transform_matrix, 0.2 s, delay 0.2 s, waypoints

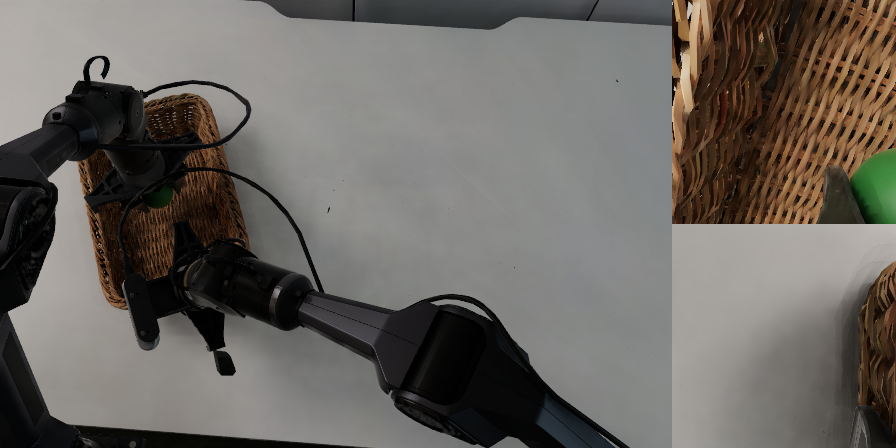R 235 229 48, 17 40 -90, 88 35 32, 12. L 365 288 57, -3 1 -100, 66 -75 -3, 43. Camera 8 10 930, 35 3 -93, 8 -100 0
right matrix: -0.446 0.879 0.168 0.235 0.847 0.354 0.397 0.229 0.290 0.319 -0.902 0.048; gripper: 0.012
left matrix: 0.750 0.661 -0.029 0.365 0.661 -0.750 0.009 0.288 -0.016 -0.026 -1.000 0.057; gripper: 0.043

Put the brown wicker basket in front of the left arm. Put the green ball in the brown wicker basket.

right matrix: -0.436 0.885 0.165 0.231 0.848 0.343 0.404 0.232 0.301 0.316 -0.900 0.040; gripper: 0.050
left matrix: 0.752 0.659 -0.021 0.365 0.659 -0.752 0.010 0.291 -0.009 -0.021 -1.000 0.033; gripper: 0.000
